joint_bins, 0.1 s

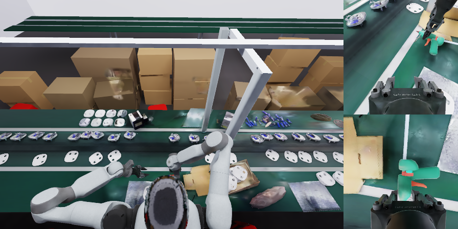R joints 44 81 -106 113 -6 0 -47, 358 -54 86, 14 -4 -99, -15 99 -6, 32. L joints 129 4 -61 -123 -61 24 22, 344 171 135, 24 -59 -77, -88 -47 8, 46. Camera -93 -10 1314, 66 -1 -75, -1 -100 1

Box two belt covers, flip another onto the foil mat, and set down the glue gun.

120 129 137 120 124 135 119 0 130 138 128 126 124 128 121 116
